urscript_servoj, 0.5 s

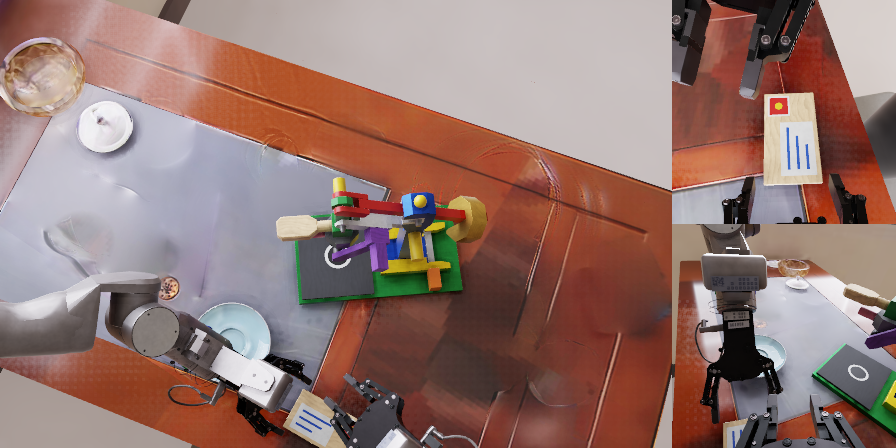R joints 25 69 -90 -123 23 -11 -8, 233 -16 129, 37 86 -34, 93 -36 11, 30. L joints -37 61 88 -114 -19 11 -31, 203 52 34, -10 -70 -71, -99 14 0, 70. Camera 149 -37 1093, 29 11 -95, 35 -94 0
servoj([0.4439, 1.1974, -1.5679, -2.1426, 0.3951, -0.1953, -0.1434]) # right
rq_move(146) # right
servoj([-0.6427, 1.0716, 1.5289, -1.9981, -0.3380, 0.1882, -0.5332]) # left
rq_move(2) # left

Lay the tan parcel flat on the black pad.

rq_move(148) # right
servoj([-0.6203, 0.9908, 1.5477, -1.9485, -0.3144, 0.2063, -0.4988]) # left
rq_move(0) # left
